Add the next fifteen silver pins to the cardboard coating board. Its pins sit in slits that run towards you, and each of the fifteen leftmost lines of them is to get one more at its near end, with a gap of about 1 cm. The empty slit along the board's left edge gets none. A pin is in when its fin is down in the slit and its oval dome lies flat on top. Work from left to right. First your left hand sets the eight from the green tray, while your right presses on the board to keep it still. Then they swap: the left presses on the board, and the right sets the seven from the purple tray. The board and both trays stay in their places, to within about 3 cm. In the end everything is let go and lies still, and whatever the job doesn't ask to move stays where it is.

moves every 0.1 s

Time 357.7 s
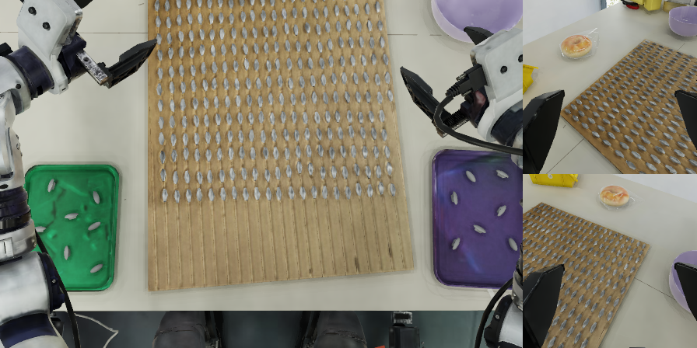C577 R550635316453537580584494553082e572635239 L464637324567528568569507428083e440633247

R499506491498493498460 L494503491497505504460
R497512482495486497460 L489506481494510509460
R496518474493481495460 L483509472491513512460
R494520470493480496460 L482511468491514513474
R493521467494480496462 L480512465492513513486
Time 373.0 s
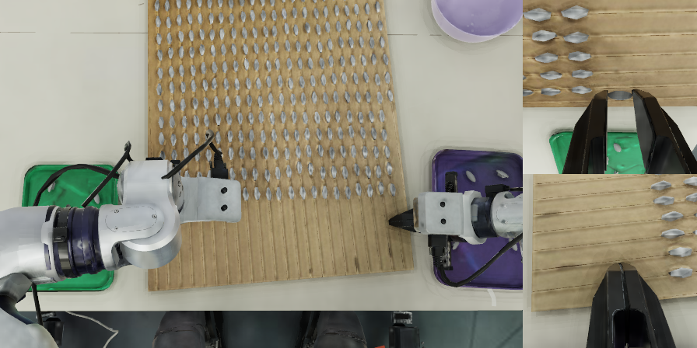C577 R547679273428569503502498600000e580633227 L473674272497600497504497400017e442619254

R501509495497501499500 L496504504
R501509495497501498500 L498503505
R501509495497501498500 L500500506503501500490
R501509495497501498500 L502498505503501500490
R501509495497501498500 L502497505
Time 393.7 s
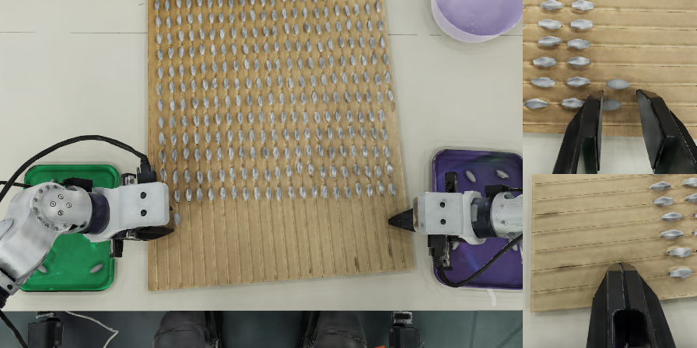C577 R547679273427569504503498600000e580633226 L472678272561579507511500401024e424624229

R502509494496501498500 L483484493499483511500
R502509494496501498500 L480488489498482511500
R502509494496501498500 L475490487497482511500
R502509494496501498500 L472491487496482511500
R502509494496501498500 L470493487495482510500
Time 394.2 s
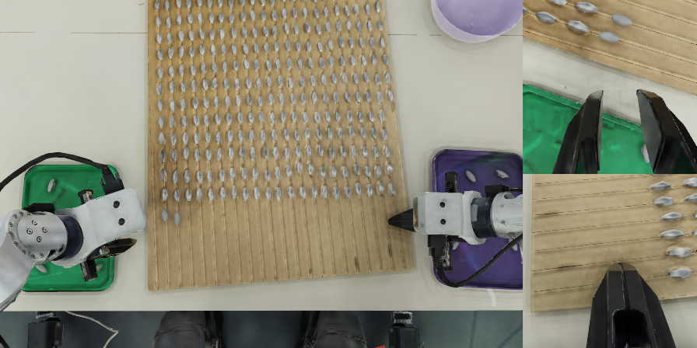C577 R547679273427569504503498600000e580633226 L458674267539590517537501407024e422612223

R502509494496501498500 L469495487494482510500
R502509494496500498500 L468496487493482510500
R502509494496501498500 L467497486493482510500
R501509494497500498500 L466498486492481510500
R501508494497500498500 L468499487492481509500
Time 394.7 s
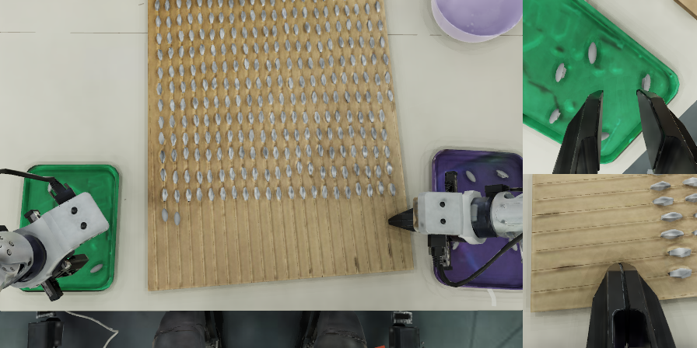C577 R547679273427569503503498600000e580633227 L443674260518597514560500420024e422605219

R502509494497501498500 L480499492495487505500
R502509494497501498500 L481499494495488505500
R502509494497501498500 L482500495495488505500
R502509494496500498500 L481501494494487506500
R502509494496500498500 L488500497496492503500
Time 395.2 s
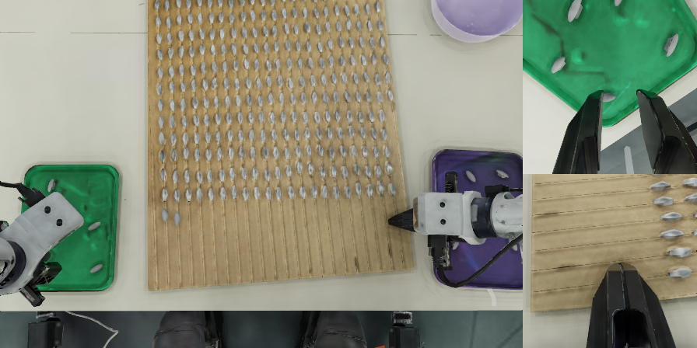C577 R547679273427569503503498600000e580633226 L435674256506600507573500432024e422605220

R502509494496501498500 L491501498496492502500
R501509494497500498500 L491502499496492503500
R501509494497500498500 L491502498496491503500
R502509494497501498500 L491502498496492503500
R502509494496501498500 L492501499497493502500
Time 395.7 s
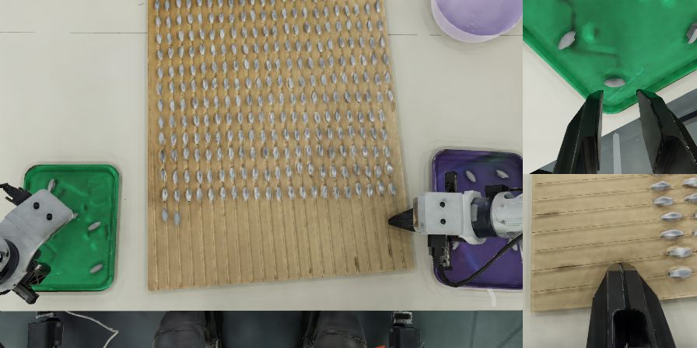C577 R547679273427569503502498600000e580633227 L431675255501600501580499439024e422608222

R502509494496501498500 L496504500498495501500
R502509494496501498500 L498506500
R502509494496501498500 L500506501
R502509494496501498500 L501504502
R502509494496501498500 L501502502
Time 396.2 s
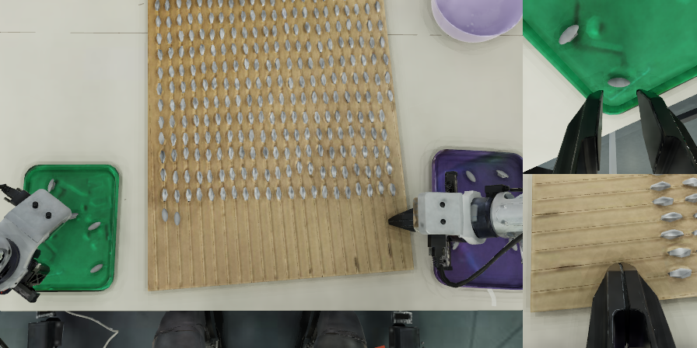C577 R547679273427569503502498600000e580633226 L430677255500600499581499442024e422610223

R502509494496501498500 L501501502
R502509494496501498500
R502509494496501498500
R502509494496501498500
R502509494496501498500
R502509494496501498500
R502509494496501498500
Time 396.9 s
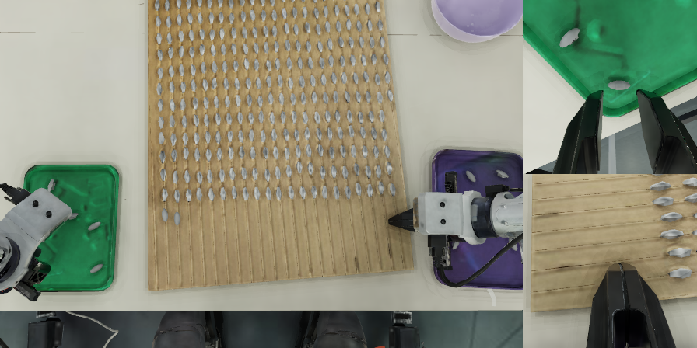C577 R547679273427569503502498600000e580633226 L430677255500600499582499442024e422610223

R502509494496501498500
R502509494496501498500
R502509494497501498500
R502509494496501498500
R502509494496501498500 L500503500
R502509494496501498500 L500505500
R502509494496501498500 L500507500
R502509494496500498500 L501508500
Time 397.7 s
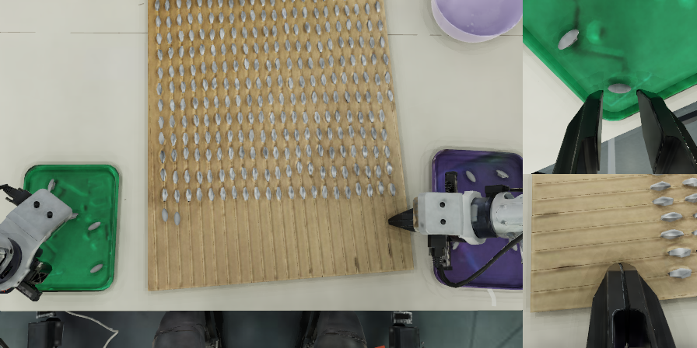C577 R547679273427569504503498600000e580633226 L430678255500600499582499442024e422611223

R502509494496500498500 L501509500
R502509494496500498500 L501506500
R501509494497500498500 L500504500
R501509494497501498500
R501509494497501498500
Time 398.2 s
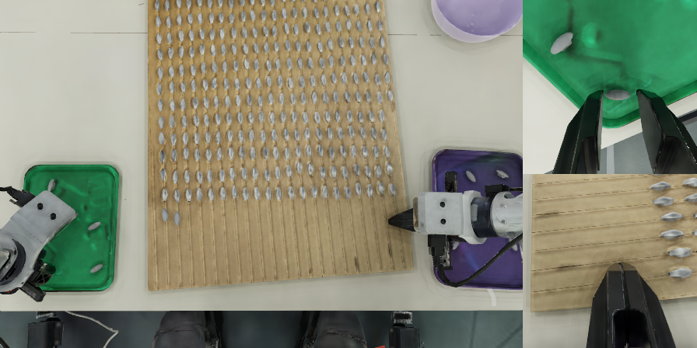C577 R547679273427569503502498600000e580633227 L430680255501600499582499443024e422612223

R502509494497501498500
R502509494496501498500
R502509494496501498500
R502509494496501498500
R502509494496501498500
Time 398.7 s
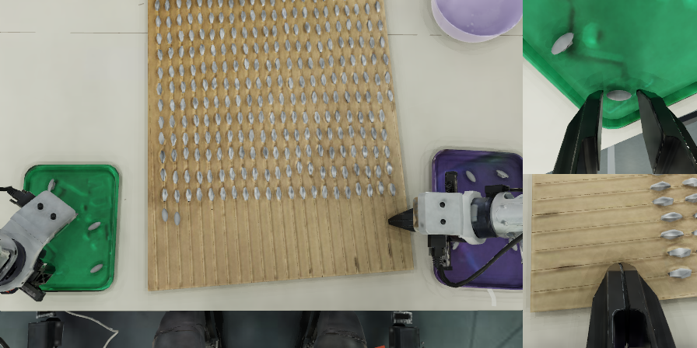C577 R547679273427569504503497600000e580633226 L430680255501600499582499442024e422612223

R502509494496501498500
R502509494496501498500
R502509494496501498500
R502509494496501498500
R502509494496501498500
R502509494496501498500 L500500500500500500485
R502509494496501498500 L500499500500500500485
R502509494496501498500 L500500500500500500492
R502509494496501498500 L500500500500500500493
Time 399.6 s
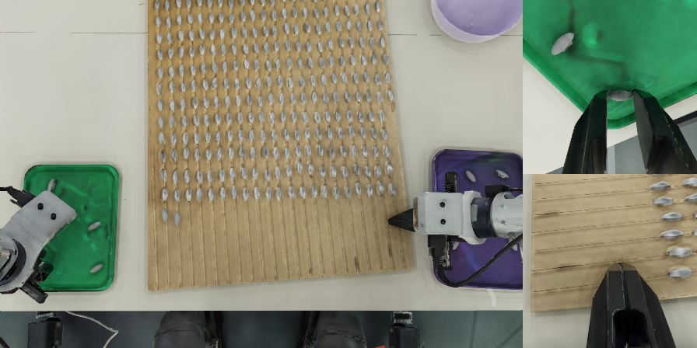C577 R547679273427569504503497600000e580633226 L430680255501600499582499442018e422612223

R502509494496501498500 L500500500501500500493
R502509494496501498500
R502509494496501498500 L501495500
R502509494496501498500 L500490500
R502509494496501498500 L506487503504505497490
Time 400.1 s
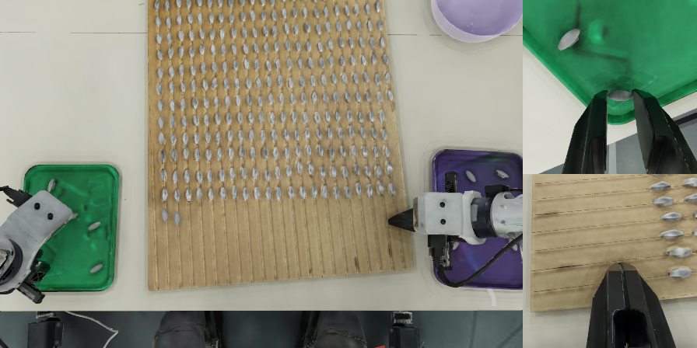C577 R547679273427569504503497600000e580633226 L429679255500600501582501442018e422610222

R502509494496501498500 L514486506508511493490
R502509494496501498500 L524489509511516490490
R502509494496501498500 L530491513512517489490
R502509494496501498500 L534493515513517488490
R502509494496501498500 L534494516512517489490
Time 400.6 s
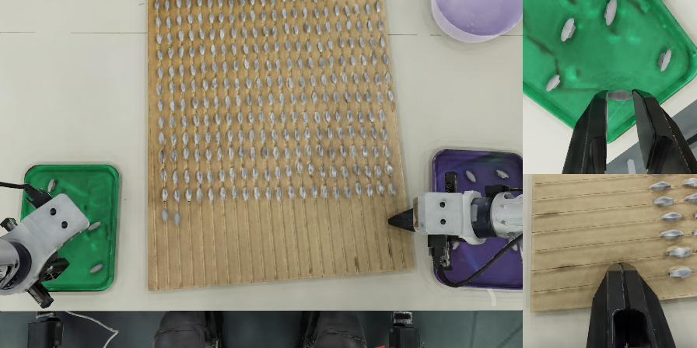C577 R547679273427569504503497600000e580633226 L439675259515598513568499427018e422604219

R502509494496501498500 L535494515511517488490
R502509494496501498500 L536495515511518488490
R502509494496501498500 L537495515510517487490
R502509494496501498500 L538497515509517487490
R502509494496501498500 L537497515508517487490
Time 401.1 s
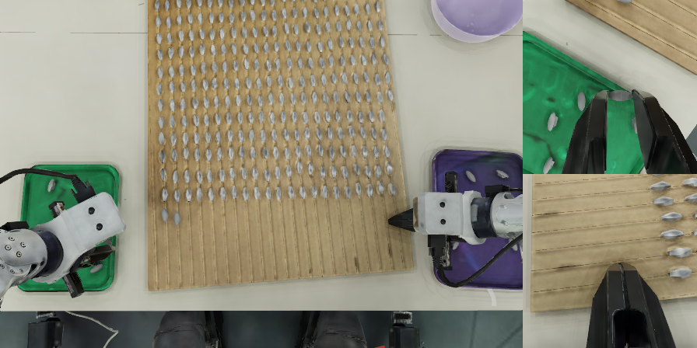C577 R547679273427569504503497600000e580633226 L455674264538590520548499412018e422608220

R502509494496501498500 L534497515508517487490
R502509494496501498500 L531498514507517487490
R502509494496501498500 L530498514506516487490
R502509494496501498500 L519498510504511492490
R502509494496501498500 L517498508503510492490
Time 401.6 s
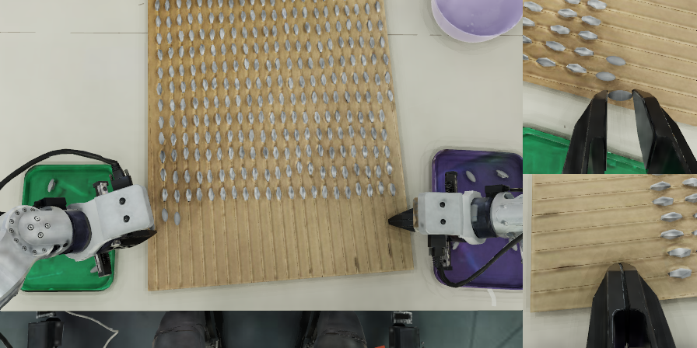C577 R547679273427569504503497600000e580633226 L467674270557580517528500404018e422617224

R502509494496501498500 L517498507503510491490
R502509494496501498500 L518498508503510491490
R502509494496501498500 L514499507503510492490
R502509494496501498500 L512499506503509492490
R502509494496501498500 L511499505502508492490
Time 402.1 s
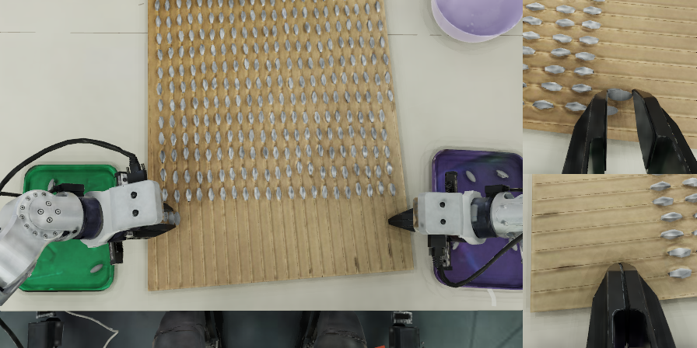C577 R547679273427569504503497600000e580633226 L474675272569572510515500401018e423624227

R502509494496501498500 L510498505502507493490
R502509494496501498500 L507497504502506495490
R502509494496501498500 L505499503502503497490
R502509494496501498500 L505502502
R502509494496501498500 L506503502
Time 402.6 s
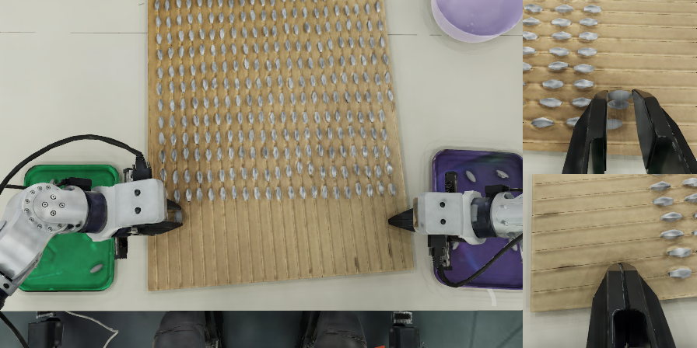C577 R547679273427569504503497600000e580633226 L476676273573568507509500400018e425627228

R502509494496501498500 L505502502
R502509494496501498500 L503499502
R502509494496501498500 L502497502
R502509494496501498500 L502496502
R502509494496501498500 L502496502
R502509494496501498500 L502496502
R502509494496500498500 L503496501
R502509494496501498500 L503496501
R502509494497500498500 L502496501
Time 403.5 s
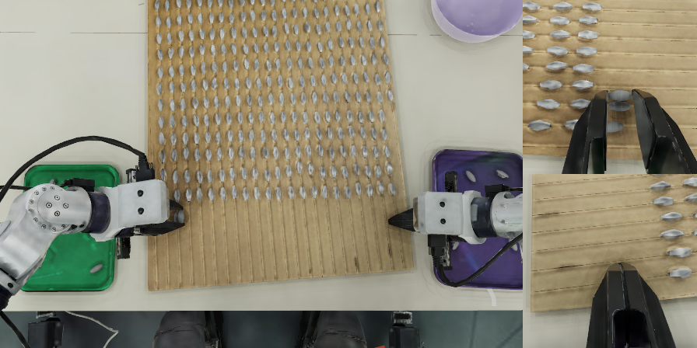C577 R547679273427569503503498600000e580633227 L476677273573568507509500400018e425628229

R501508494497500498500 L502497501
R502509494497501498500 L502496501
R502509494496501498500 L502496501
R502509494497501498500 L503497501
R502509494496501498500 L503499501
R502509494496500498500 L504502501
R502509494496500498500 L505503502
R501509494497500498500 L505503502
R501509494497500498500 L504502502
R502509494497501498500 L504500502
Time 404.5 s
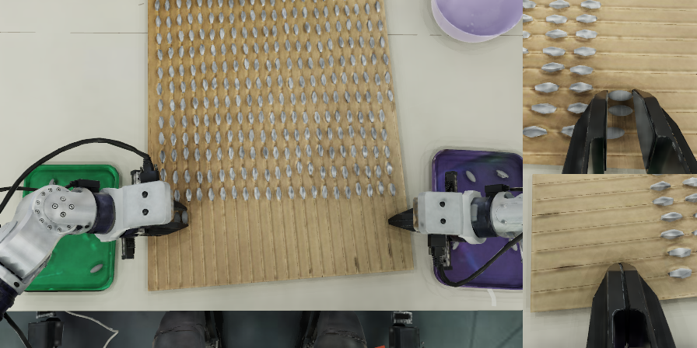C577 R547679273427569503502498600000e580633227 L478679273573568507509501400018e426629229

R502509494496501498500 L503500501
R502509494497501498500 L503501501
R502509494496501498500 L503501501
R502509494496501498500 L503501500
R502509494496501498500 L502501500
